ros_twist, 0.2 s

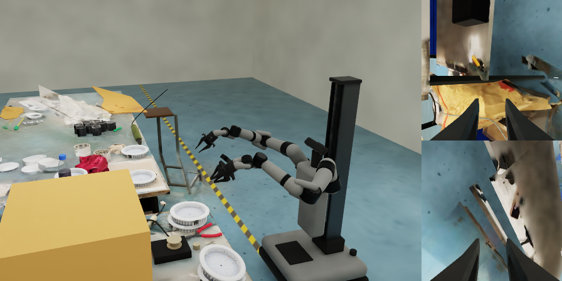R 603 -368 -8, 74 -9 -66, 58 -42 70, 27. L 639 46 -9, 70 -32 -64, -69 -9 -72, 26. Base. Camera 1181 1737 845, -28 -90 -34, -95 30 0

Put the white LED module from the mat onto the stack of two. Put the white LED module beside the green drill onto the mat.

right_twist: {linear: {x: 0.004, y: -0.047, z: 0.227}, angular: {x: -0.27, y: 0.00, z: 0.24}}
right_gripper: {position: 0.026}
left_twist: {linear: {x: 0.021, y: -0.096, z: 0.176}, angular: {x: 0.33, y: 0.03, z: -0.49}}
left_gripper: {position: 0.027}
cmd_vel: {linear: {x: 0.000, y: 0.000}, angular: {z: 0.00}}
